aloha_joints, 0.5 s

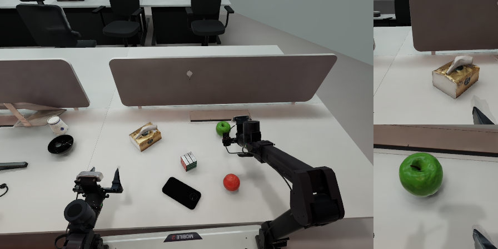R joints 7 86 51 -2 1 0, 430 -268 128, 77 5 -63, 7 -100 1, 88. L joints -6 2 1 0 -1 2, 248 285 173, 100 -8 -4, -8 -100 -2, 88. Camera -111 -1 820, 67 -4 -74, -6 -100 1
[-0.098, 0.032, 0.024, -0.006, -0.017, 0.029, 1.00, 0.118, 1.499, 0.894, -0.037, 0.014, 0.004, 1.00]

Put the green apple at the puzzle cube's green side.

[-0.098, 0.032, 0.024, -0.006, -0.017, 0.029, 1.00, 0.125, 1.774, 1.267, -0.331, -0.001, 0.003, 1.00]
